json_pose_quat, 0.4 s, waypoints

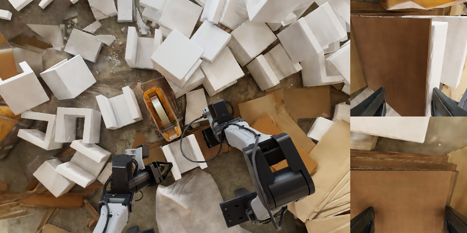R 256 -198 17, -2 7 -100, 7 -99 -8, 69. L 214 17 112, 5 -75 -66, 3 -66 75, 46. Camera 301 -51 970, 7 -3 -100, -33 -94 0
{"right": {"position": [0.256, -0.198, 0.017], "rotation": [0.038, -0.999, -0.037, 0.010], "gripper": 0.069}, "left": {"position": [0.214, 0.017, 0.112], "rotation": [0.411, 0.911, 0.025, 0.015], "gripper": 0.046}}

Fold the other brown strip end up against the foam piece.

{"right": {"position": [0.258, -0.190, 0.037], "rotation": [0.063, -0.997, -0.045, 0.005], "gripper": 0.070}, "left": {"position": [0.212, 0.022, 0.106], "rotation": [0.396, 0.918, 0.037, 0.011]}}
